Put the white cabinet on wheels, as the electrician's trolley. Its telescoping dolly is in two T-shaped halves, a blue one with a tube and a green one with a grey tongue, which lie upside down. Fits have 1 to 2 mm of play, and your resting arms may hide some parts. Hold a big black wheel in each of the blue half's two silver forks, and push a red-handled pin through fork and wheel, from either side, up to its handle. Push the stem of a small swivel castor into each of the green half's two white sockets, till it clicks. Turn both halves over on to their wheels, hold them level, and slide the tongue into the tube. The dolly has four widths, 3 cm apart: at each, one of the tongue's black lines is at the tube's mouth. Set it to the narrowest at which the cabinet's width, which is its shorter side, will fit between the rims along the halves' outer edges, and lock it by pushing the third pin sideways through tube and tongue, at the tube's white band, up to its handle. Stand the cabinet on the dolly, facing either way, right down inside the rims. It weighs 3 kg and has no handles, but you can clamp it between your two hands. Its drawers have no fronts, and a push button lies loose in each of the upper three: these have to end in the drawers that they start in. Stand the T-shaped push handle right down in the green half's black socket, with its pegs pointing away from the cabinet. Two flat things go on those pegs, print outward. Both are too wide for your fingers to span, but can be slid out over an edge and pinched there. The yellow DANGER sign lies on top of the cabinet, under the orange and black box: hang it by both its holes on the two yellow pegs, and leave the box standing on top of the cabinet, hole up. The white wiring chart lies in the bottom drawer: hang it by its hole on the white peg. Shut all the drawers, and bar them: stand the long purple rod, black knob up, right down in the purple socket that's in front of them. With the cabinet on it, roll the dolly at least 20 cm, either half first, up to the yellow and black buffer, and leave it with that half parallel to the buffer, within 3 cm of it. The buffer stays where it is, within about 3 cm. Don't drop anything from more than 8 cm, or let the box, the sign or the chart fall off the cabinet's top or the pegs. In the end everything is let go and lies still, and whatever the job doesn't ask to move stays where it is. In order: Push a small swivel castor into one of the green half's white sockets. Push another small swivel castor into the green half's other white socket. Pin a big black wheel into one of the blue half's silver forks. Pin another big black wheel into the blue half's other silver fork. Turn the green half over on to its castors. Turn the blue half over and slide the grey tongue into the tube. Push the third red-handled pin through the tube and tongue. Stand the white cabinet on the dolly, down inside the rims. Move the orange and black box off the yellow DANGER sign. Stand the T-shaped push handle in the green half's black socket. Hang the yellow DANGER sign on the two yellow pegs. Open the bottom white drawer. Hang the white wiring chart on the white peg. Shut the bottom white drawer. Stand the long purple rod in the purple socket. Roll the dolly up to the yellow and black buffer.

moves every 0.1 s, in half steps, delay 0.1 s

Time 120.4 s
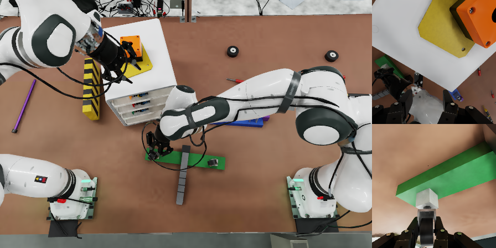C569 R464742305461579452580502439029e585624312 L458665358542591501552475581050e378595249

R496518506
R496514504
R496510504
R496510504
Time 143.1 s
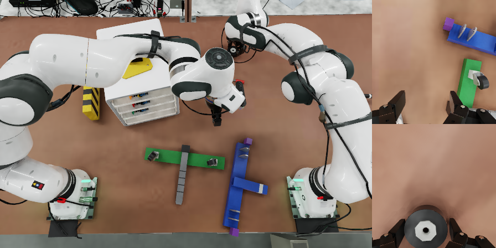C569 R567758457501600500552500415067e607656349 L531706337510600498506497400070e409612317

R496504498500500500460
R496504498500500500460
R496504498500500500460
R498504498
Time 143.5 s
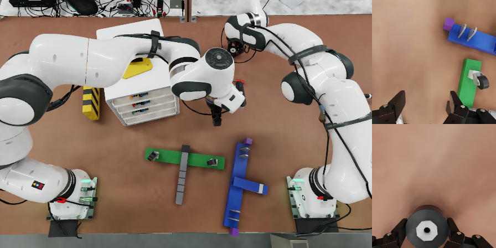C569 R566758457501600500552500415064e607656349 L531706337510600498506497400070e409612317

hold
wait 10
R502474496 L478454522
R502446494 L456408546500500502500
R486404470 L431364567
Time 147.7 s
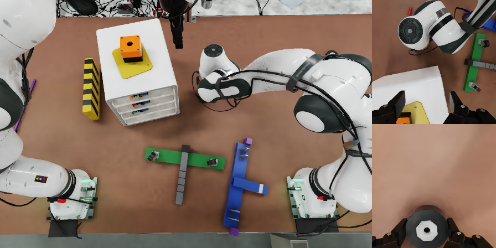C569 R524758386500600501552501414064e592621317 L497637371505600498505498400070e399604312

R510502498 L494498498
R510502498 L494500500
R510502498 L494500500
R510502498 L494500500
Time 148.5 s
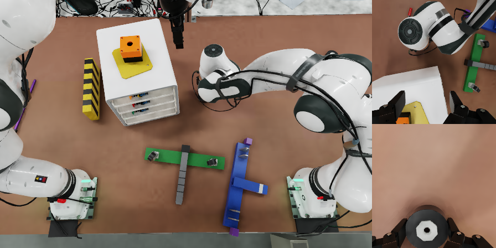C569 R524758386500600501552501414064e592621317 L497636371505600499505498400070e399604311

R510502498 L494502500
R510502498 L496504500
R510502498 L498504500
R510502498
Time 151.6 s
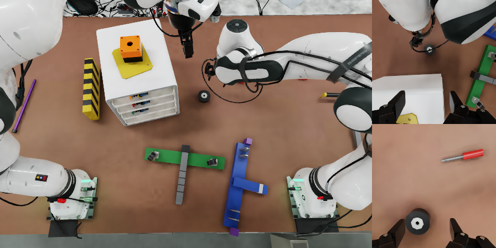C569 R539732392494600503593506463068e609606311 L504651371507599507523505403073e397601307

R588482519510416508493 L526674474546428496500
R586482519512418508487 L534666476550428490506
R584484519512418510493 L544660474550430486500
R580486519512420510487 L554654474546436478506
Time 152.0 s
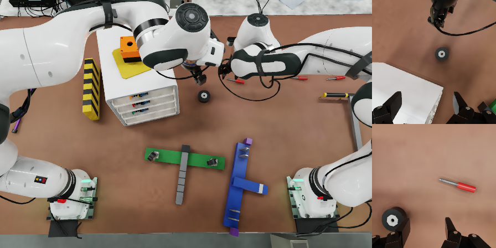C569 R554729397491599505599509509054e617603310 L508680368502596529558522422081e398599300

R554490508508446508493 L552606478534456482500
R552492510510446508493 L564612479530460478500
R526494502506464508500 L558574491522472482500
R538496506508454510493 L570598491528466476500
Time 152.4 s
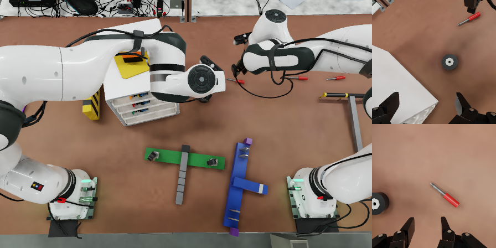C569 R565728401488599506590509543044e622600309 L510699365499588547579530447085e403601301

R526496504506468508494 L564576491522476480500
R542496512510454508495 L574608483528468474500
R552502516514442508500 L580634485536460464500
R562506521516430510500 L588660487544452456500
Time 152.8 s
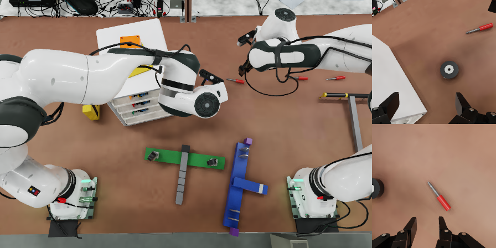C569 R570727403485599506577508564038e624600309 L514712365498582558590526466085e411606305

R562522523518426510500 L586670499544452454500
R554536522520424510500 L584666513542456456500
R530554518518436508500 L578628533534468464500
R506568514514448506500 L570594545528478470500
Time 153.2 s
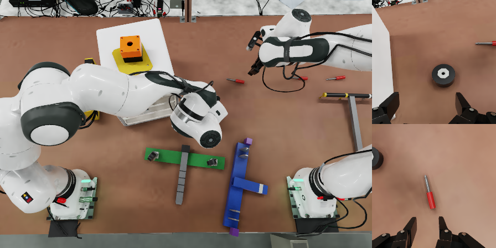C569 R581730406479597507544503590038e627600310 L518736366496569572599511494085e424617309

R488570512508470506500 L562556545520488480500
R478566514504486506500 L556532539514496486500
R478556514502498506500 L552518524512500490500
R482546516500502506500 L552514512510504492500
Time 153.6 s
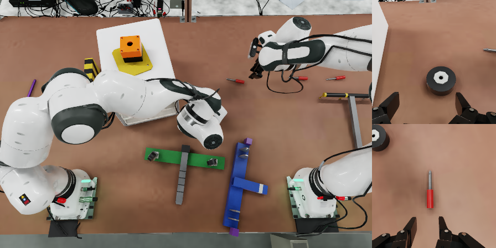C569 R581737406477597508527499596038e627602314 L520746374494565576600504504085e431627312

R486530516500504506500 L550514500508504492500
R488520516500504506500 L550514492508506494500
R488514518500504506500 L548514488508506494500
R488512518500504506500 L548514486508506494500
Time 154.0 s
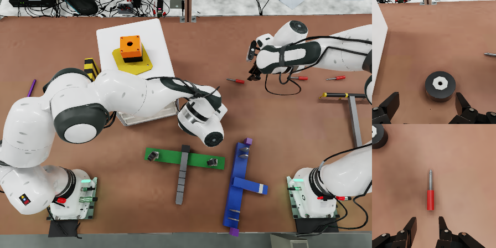C569 R581741406477597508526498597038e627603316 L520746376494564577600503505085e432628313

R488514516500504506500 L548514486508506494500
R490514516500504504500 L548514486508506494500
R494512512 L542516486506504494500
R498508508 L528512488
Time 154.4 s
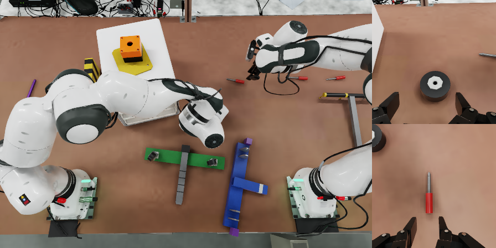C569 R580741408476597508527499596038e626604317 L524746375497562578600501503085e433629313

R498504504 L514506496
L504500502
R500496498 L498494504
R500494496 L496492504
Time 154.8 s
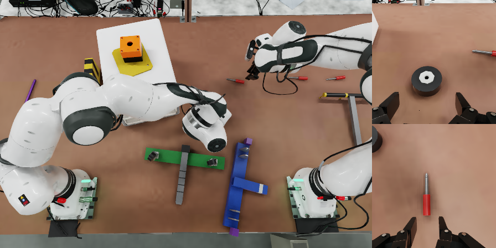C569 R579743409475597508528499596038e626605319 L527748374498561579600500502085e435632313

R502496496 L494494502
R502496496 L494496500
R502496496 L492496500
R502496496 L494498500
R502496496 L494498498
R502496496 L494498498
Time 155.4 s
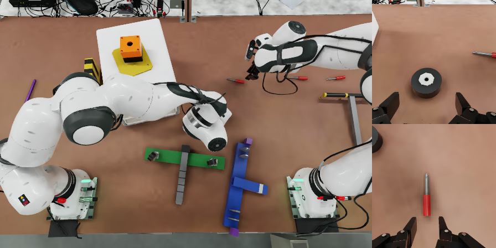C569 R579743409475597508528499596038e626605319 L527748375498561579600500503085e435632313

R502496496 L494498496
R502496496 L494498496
R502496496 L496496496
R502496496 L496496498
R502496496 L496496498
R502496496 L498496500
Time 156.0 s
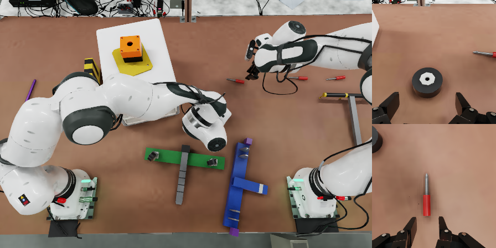C569 R579743409475597508528499596038e626605319 L526748375498561579600500503085e435632313

R502498496
R502498494
R502500494
R502500496
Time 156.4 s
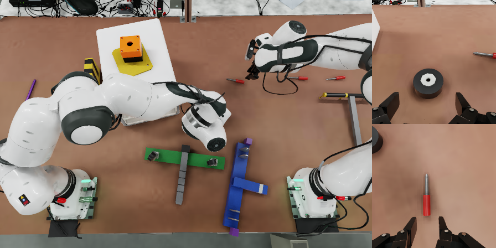C569 R579742409475596508528499596038e626604319 L526747375498561579600500503085e435631313

hold
hold
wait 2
R488526500 L500518522
R480548500 L498530540
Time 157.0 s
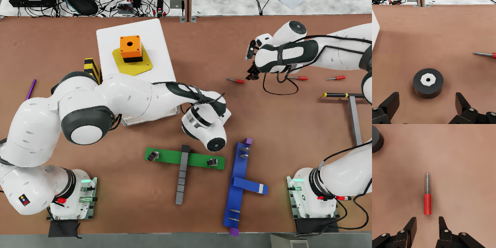C569 R579742408475597508528499596038e626604318 L526747375498561579600500503085e435631313

R474562502 L496540552
R470572506 L500546554
R472572512 L506546546
R474566514 L514542540
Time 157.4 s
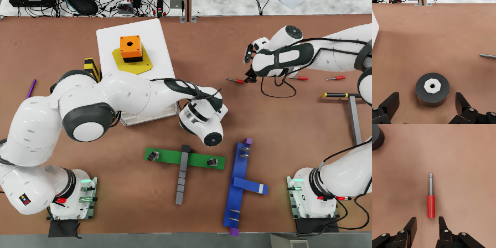C569 R578747406476597508527499596038e625606320 L523750380498562579600500503085e434633315

R476556518 L520536532
R476546522498502502500 L522530528
R478536524 L522524522
R478534524 L520522522
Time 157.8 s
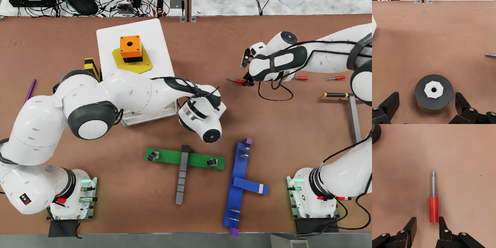C569 R577753405476597508527499596038e624608324 L523754384497562578600500503085e434635317

R480536524 L520522524
R478538522 L518524526
R478542522 L518528528
R480538522 L518526524
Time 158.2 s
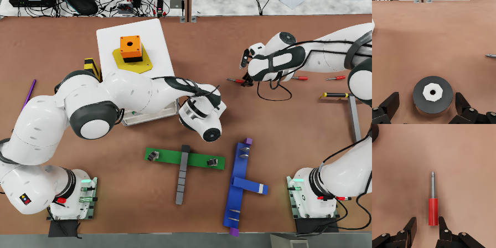C569 R576754406476597507527499596038e623610325 L523755385497562579600500503085e435636317

R480532522 L518522518
R482526522 L518518514
R484524520 L518516512
R484522520 L518514512
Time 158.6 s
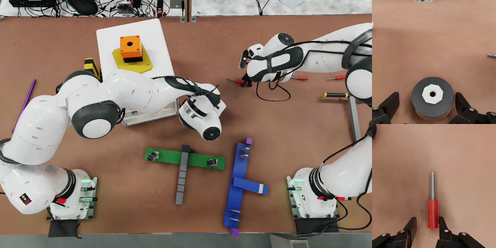C569 R575756406476597507527500596038e623611327 L523756387497562578600500503085e435638318

R484522518500502502462 L518514512500502500460
R486522516500502502462 L516514510500500500460
R490518512500502502464 L510512506500500500460
R494512508500502502481 L506506504502500500460
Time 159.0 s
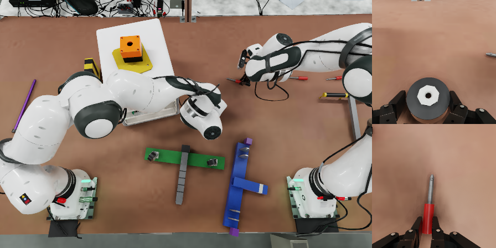C569 R574758408475597508527499596017e622612328 L525757388498562578600500502066e436639319

R498506502498502500484 L502506498500500502460
R502506496498502500484 L498506496500500502460
R502506496498500500484 L498506494500500502460
R502506494 L496506494
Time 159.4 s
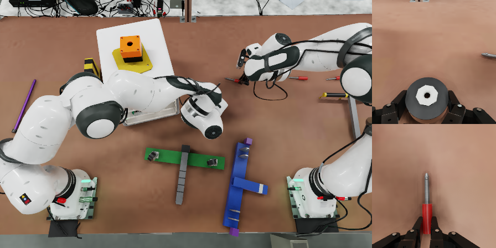C569 R573758409475596508528499596016e622613329 L526757389498562579600500502064e436640319

R502506496 L496506494
R502506496 L496506494
R502506496 L496506494
R502506496 L496506494
R502506496 L496506494
R502506496 L496506494
R502506496 L496506494
R502506496 L496506494
R502506496 L496506494
R502506496 L496506494
R502506496 L496506494
R502506496 L496478494
R502506496 L496448494
R502506496 L502418484498514518490
R502506496 L506388476496530536490
R502506496 L508380458494542552490
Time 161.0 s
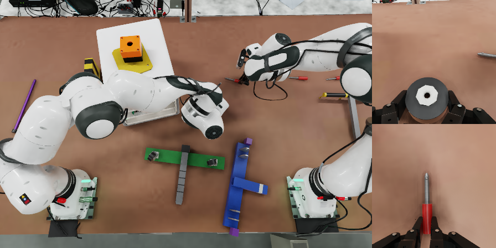C569 R573758409475596508528499596016e622613329 L527754388499561579600506497064e436639318

R502506496 L507384444491548558490
R502478496 L503402430491550562490
R502450496 L499420422491550564490
R506412480494482488490 L499432418493552564490
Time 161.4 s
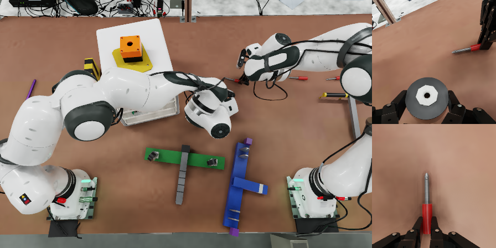C569 R573758409475596508528499596016e622613329 L534741382503564577589533469064e434633315

R508374464490464478490 L501438416495552564490
R517366436486446468490 L505442414497552564490
R525374416484438462490 L505442412497554564490
R533402396480432460490 L509442412497554564490
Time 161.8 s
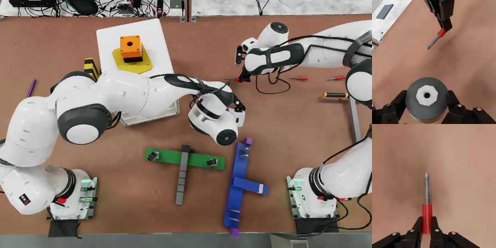C569 R571748405483598498510504599016e622609324 L540736370505567574561556444064e434630312

R537428388476428462490 L511442414497554562490
R539448388472426466490 L515442416499556562490
R539458390470426468490 L517444416499556560490
R537462390466426472490 L519446416499556560490
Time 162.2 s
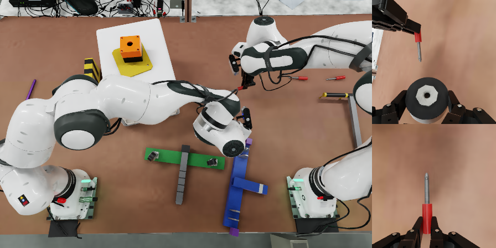C569 R573740388504598481477519596016e620605317 L545732358507570571520569431064e435629308

R535462390464426474490 L521448416499556560490
R535464392460428476490 L521450418499556558490
R535468392456430478490 L523454418499558558490
R531478394452432482490 L525458418499558558490
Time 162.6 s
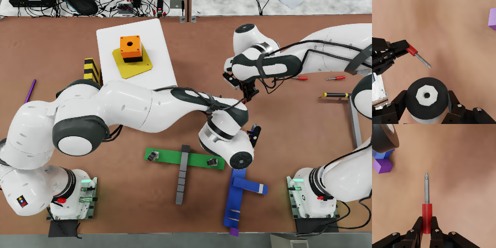C569 R575737370524591467449541576016e617605316 L551727346510571569475569432064e437628305

R529488396448432484490 L525462416499558558490
R525506398446438486490 L527468416499558558490
R521520400446442486490 L529474416499560558490
R517526420456454488490 L531480418499560556490
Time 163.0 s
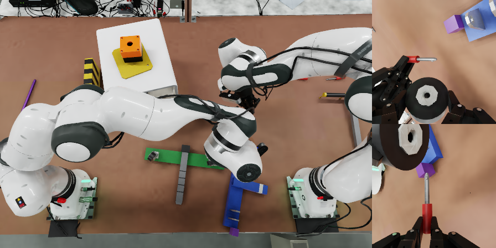C569 R576737351542579454433561543016e613607317 L557723334512573567435557449064e439629301

R513528440466464490490 L531484418497560556490
R512522464478474494490 L529488422499560556490
R514514478486482494490 L529492424499560556490
R516502490494486496490 L527502426500562554490
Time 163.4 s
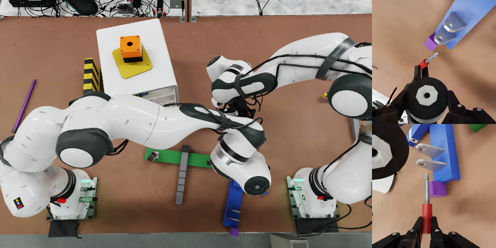C569 R575745340551569449430568522016e608613322 L563722323514575565409536478064e442632298

R516496496498488496490 L525510428500562554490
R518488502500490496490 L517524442500556550490
R518486506500490496490 L510536454500552546490
R520484510502492496490 L502538470500536532490
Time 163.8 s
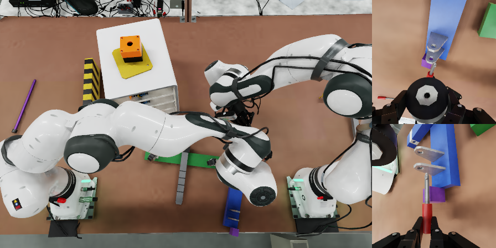C569 R574747337552567448430569519016e606615323 L568726314516577562401510512064e445636296

R520484510502492496490 L500536480498522522490
R520484510502492496490 L500522488498512512490
R520484510502492496490 L504510490498506504490
R518484508500494498490 L506494492
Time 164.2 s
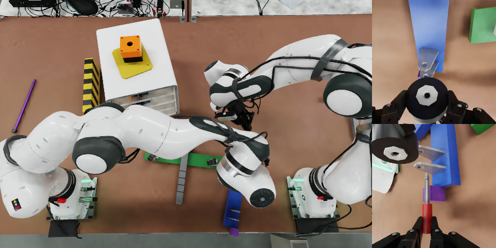C569 R575747338553567449430569518016e606615323 L567734311513579560403498524064e447640296

R514484504 L506484494
R510486502 L506478496
R506486502 L506476496
R504488502 L502480496
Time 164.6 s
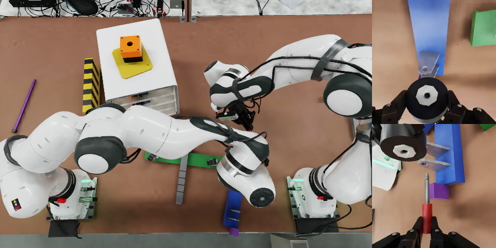C569 R576746338555566449431570516016e606615323 L568735311513580559403499524064e448641296

R504492502 L500484496
R504496500 L496488496
R504500498 L494490498
R504502496 L492492500
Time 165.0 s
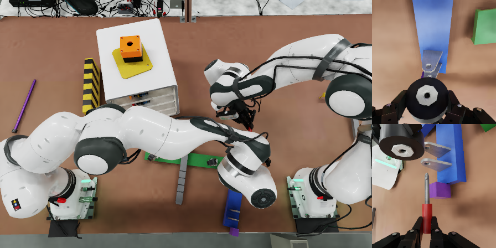C569 R576745339555567450430570517016e607614323 L569734310514580559403499525064e448641295

R504504496 L492496502
R504504496 L490500500
R502502496 L490502500
L490502500
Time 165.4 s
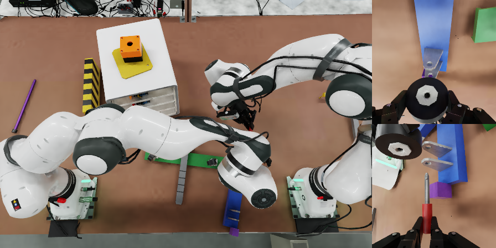C569 R577745339555566450431570516016e607614323 L569733310515579559403499525064e448641295

L492502502
L492500504
L494500504
L496500504
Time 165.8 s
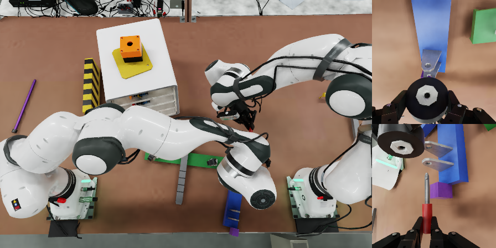C569 R577745338555566450431570516016e607614323 L568733310515579559403499525064e448640295

hold
hold
hold
hold
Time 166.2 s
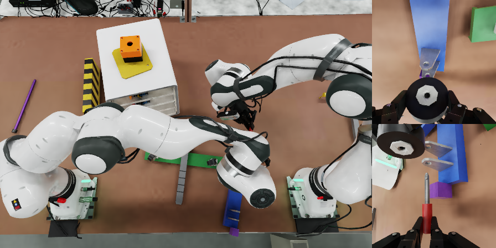C569 R577745339555567450430570517016e607614322 L568733311514579559403499525064e447640295

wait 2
R496500496502498500490 L502506496
R492498490504498498490 L504512494502498500490
R492498490 L506514492
R492496488506496498490 L506518492
R492496488508496496490 L508524494
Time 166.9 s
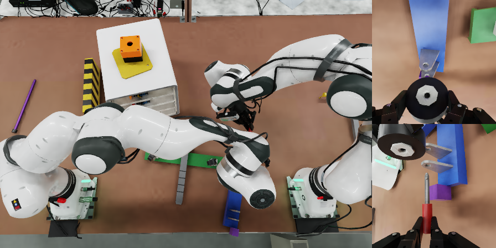C569 R576745337555567451430569516016e607613322 L568733310514579560403498525064e447640295

R492496488510498496490 L508526496
R496496492508498496490 L510530498
R498498496508500496490 L512532498
R500500500506500496490 L512532498
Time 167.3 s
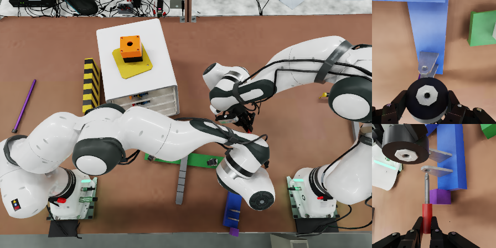C569 R575744336556568453429569516016e607612320 L567735310513579560403498524064e448640295

R500500502506502496490 L514532498
R500502502506502494490 L516532498
R500502502506502494490 L518530498
R500502502504500496490 L520532498
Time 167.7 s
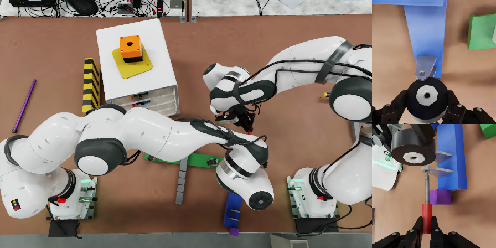C569 R575744335556568453430569517016e607612320 L566737310512579560403497524064e448641295

L522532498
R502502504 L522532498
R502502504 L524532498
L526534498
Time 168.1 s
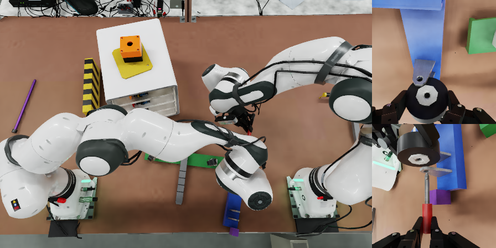C569 R575744335557568454430570518016e607612320 L565740310511579560403496523064e449642295

L528532496502502494490
R500500500 L500500500500500500490
hold
hold
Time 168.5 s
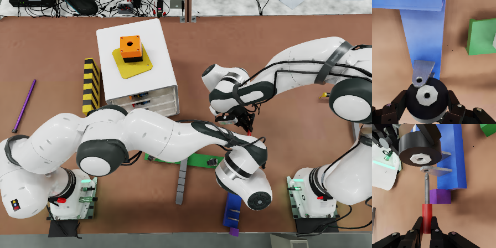C569 R575744336557568454431570518016e607612320 L565740310511579560403497523064e449642295

hold
L506500500
L510498498500502498490
L516496498
L520496498502504496490
L524496500502504496490
L526496502502504496490
L526502502502504496490
L526508502502504496490
L526514500502504496490
L526520500502504496490
L526520500502504496490
L526526498502504496490
L526530496500504496490
L526530496500504494490
L526532496500504494490
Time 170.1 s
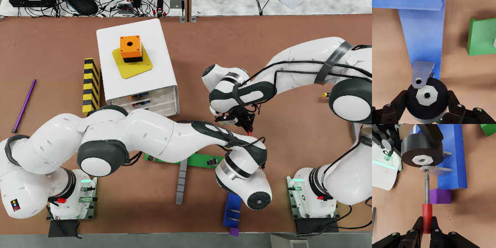C569 R575744336557568454431570518016e606612320 L565741311511579560403496523064e449643295

L526534496502504494490
L526530496502504494490
L526526496502504494490
L526520496502504494490
